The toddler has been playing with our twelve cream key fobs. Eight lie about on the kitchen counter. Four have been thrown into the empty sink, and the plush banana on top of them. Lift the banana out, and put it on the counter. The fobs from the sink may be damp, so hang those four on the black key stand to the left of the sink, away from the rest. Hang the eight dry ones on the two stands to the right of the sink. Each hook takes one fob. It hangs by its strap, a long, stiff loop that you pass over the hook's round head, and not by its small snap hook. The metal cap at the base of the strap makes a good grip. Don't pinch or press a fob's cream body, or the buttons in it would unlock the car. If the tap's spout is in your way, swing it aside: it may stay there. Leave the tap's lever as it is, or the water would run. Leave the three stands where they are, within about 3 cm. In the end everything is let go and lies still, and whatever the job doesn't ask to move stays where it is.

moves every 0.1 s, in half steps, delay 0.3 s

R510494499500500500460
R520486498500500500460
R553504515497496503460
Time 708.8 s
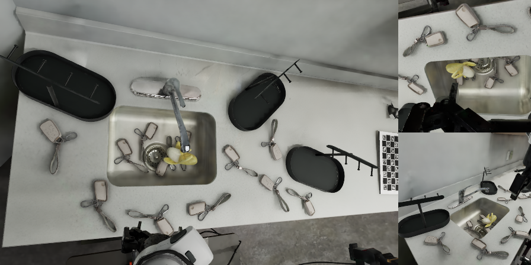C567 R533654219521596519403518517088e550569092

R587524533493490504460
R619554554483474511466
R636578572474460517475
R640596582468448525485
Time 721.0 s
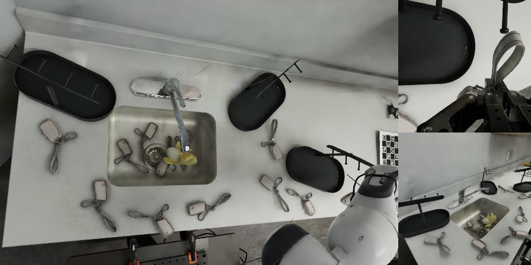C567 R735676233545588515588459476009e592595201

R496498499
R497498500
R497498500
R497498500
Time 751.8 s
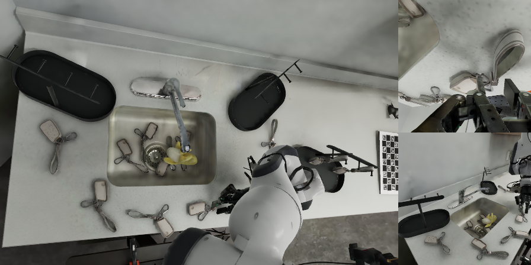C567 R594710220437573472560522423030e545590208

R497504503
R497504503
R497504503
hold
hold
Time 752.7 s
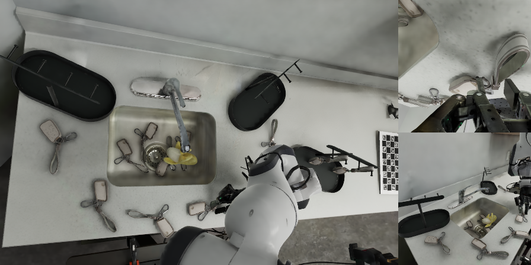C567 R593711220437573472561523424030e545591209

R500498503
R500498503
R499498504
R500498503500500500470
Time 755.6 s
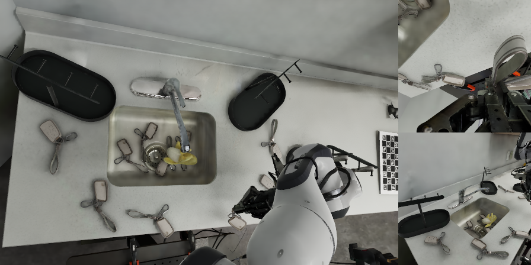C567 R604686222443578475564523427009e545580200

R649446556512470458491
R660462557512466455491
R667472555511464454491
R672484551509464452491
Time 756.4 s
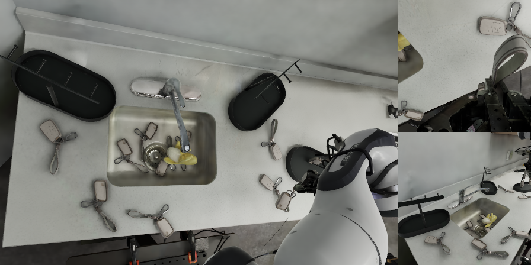C567 R649665239485598487584506446009e552578199

R675534506504466458491
R673548489505468462491
R669558479505470465491e575544523
R658560465503472469491e580540514
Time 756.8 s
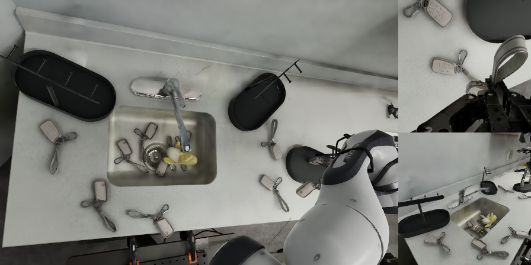C567 R676666244511599494591487460009e559581202

R646556456503476472491
R618534461503480480491
R594516468502484484491
R565508501499488490491
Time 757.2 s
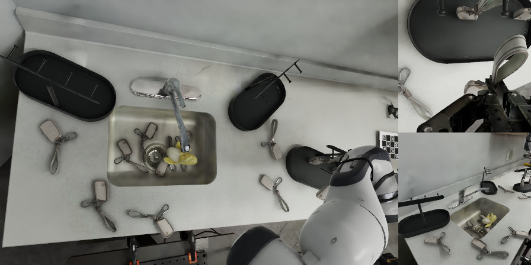C567 R701673238530595500591471471009e569585204

R545508529499490493491
R527516546497492497491
R518526547496492499491
R513530537496494499491
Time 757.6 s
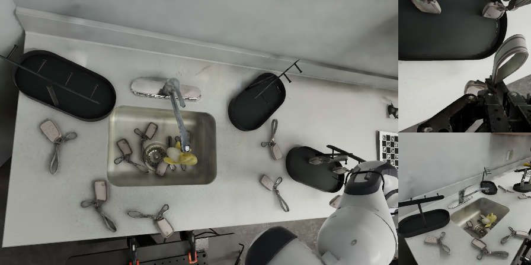C567 R716674231537593504590465475009e578587203

R511532528
R508528520
R507526516
R504522513
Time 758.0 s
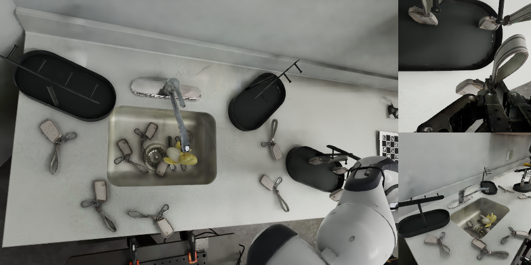C567 R718674235538592506590464477009e580589203

R503522511
R501522513
R501522513
R501520510
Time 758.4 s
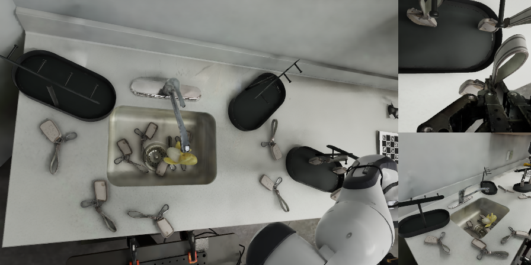C567 R719674236539592505590463478009e581591204

R501516507
R500508503
hold
R499496499
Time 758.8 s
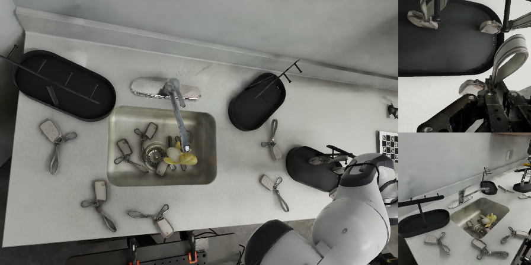C567 R719676237539592505590463478009e581592205

R497494497
R497494497
R496496499
R494496500
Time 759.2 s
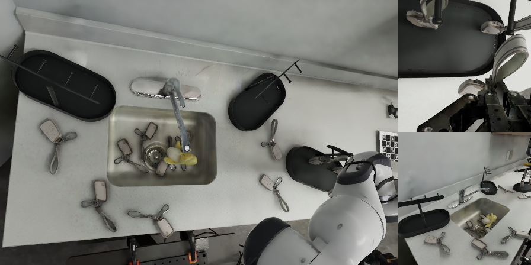C567 R720678238539592504590463479009e582594206

R494496500
R494496500
R494496500
R494496500
R494498500
R494498500
R494498500
R496500499
R496502499
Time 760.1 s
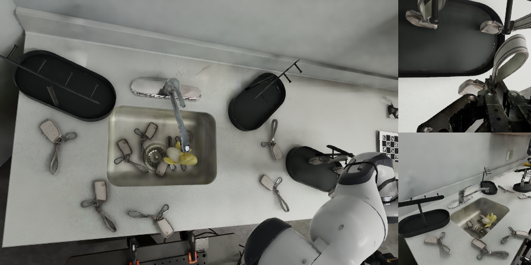C567 R720677238538592504591463479009e582594206

R496502496
R497502494
R499502496
hold
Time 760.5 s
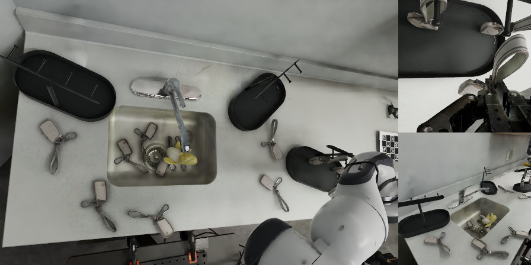C567 R719677238538592505591464479009e582593206

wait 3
R504504504
R507508507
R510510513
R511512517
R511512517
R512510516
R514508514
R515508513
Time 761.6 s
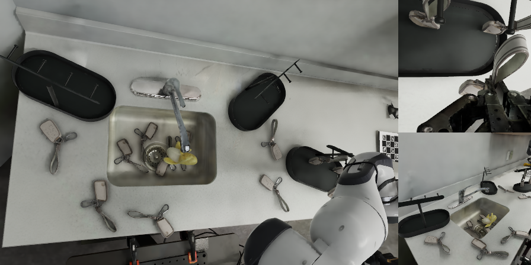C567 R719677238538592505591464479009e582593206

R517508512
R517508506
R516508502
R510506502
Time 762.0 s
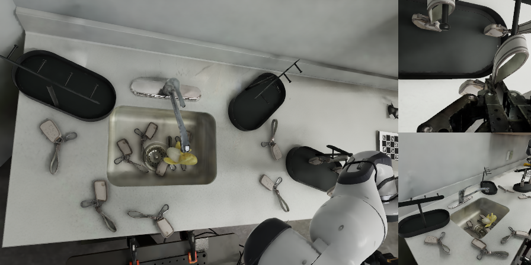C567 R719678239538592505591464480009e582594206

R504504501
hold
R498500507
R501500510
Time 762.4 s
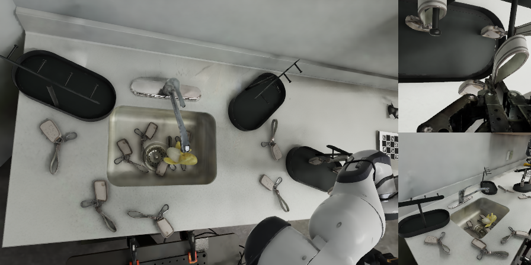C567 R721679240538592504591463480009e583595206

R503502511
R504504513
R504504507
R503504503
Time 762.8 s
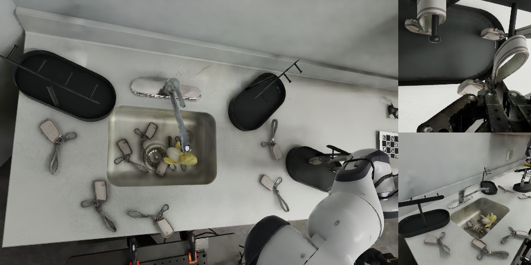C567 R721679241538592504591463479009e584596206

hold
hold
hold
hold
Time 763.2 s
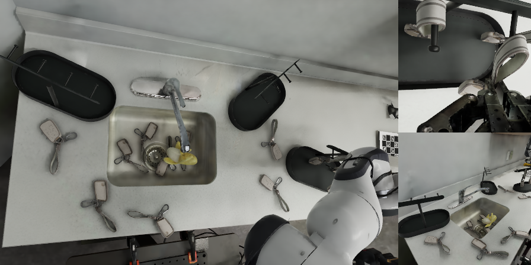C567 R722680242538592504591463479009e584597207

hold
R499500504
R501502507
R504504513
R508508517
R510508516
R511510514
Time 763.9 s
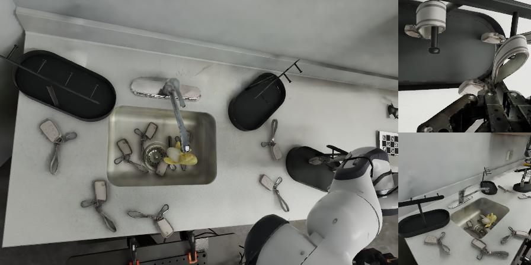C567 R722680243538592505591464479009e585598207

R510508510500500500522
R506504506500500500522
R506502503500500500521
R501500501499500499512
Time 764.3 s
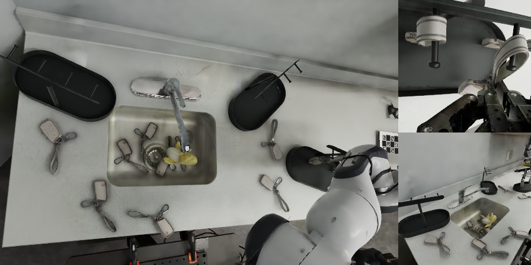C567 R722681245538592505591464479009e586599207

hold
hold
hold
hold
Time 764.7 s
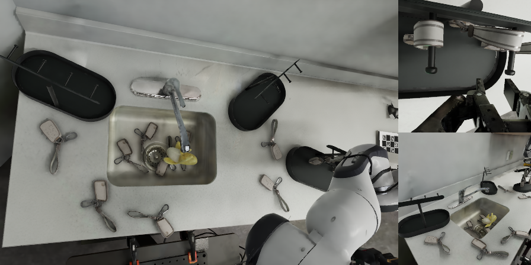C567 R723681246538592505591464479031e587600207

hold
hold
hold
hold
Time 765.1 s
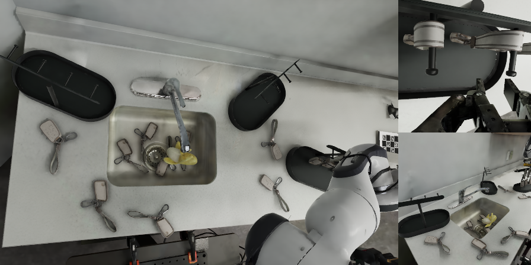C567 R723682246538592505591464479031e587600207

hold
hold
R492490486497498500500
R482480473496496501500
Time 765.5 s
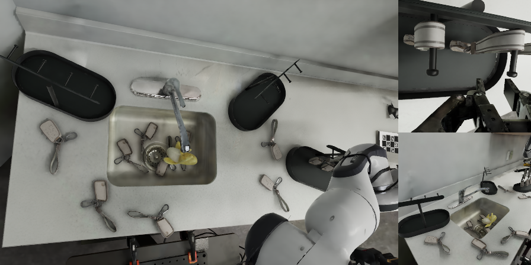C567 R723682246538592505591464479031e587600207

R443464455487490504500
R402452442481484507500
R347456448474474514500
R304466461471468519500
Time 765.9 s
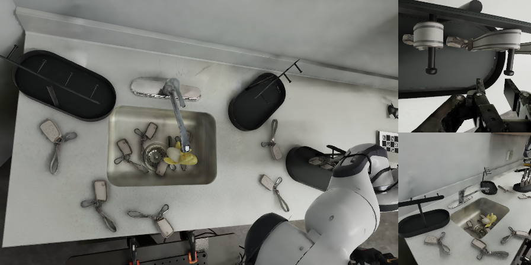C567 R723680245539592504590463479031e585599207

R278486472470462524500e358384451
R270502477468458525500e363390438
R270518475467452526500
R274524473467450529500
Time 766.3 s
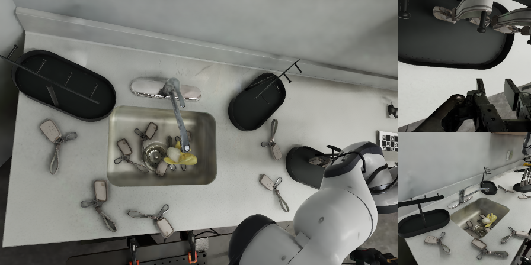C567 R708672241538592494592461493031e571592208

R277528471466448530500
R283528471466446530500
R287530466466444530500
R291532465466442530500
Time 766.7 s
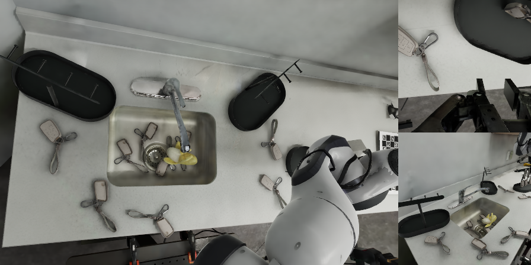C567 R677672242533593484594470518031e550582202

R293536461467442529500e435434396
R296538458467440529500e445436389
R296542452470440529500
R297546448471440531500
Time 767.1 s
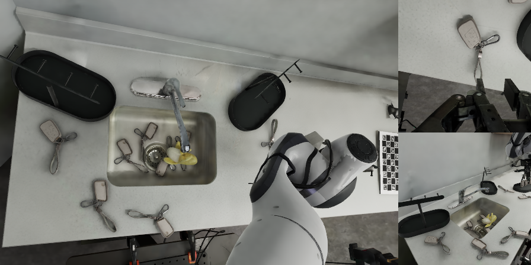C567 R647674242530592475588484544031e534576193

R300548443471442528500
R305550438471442525500
R310550436471444522500
R313550433473446521500
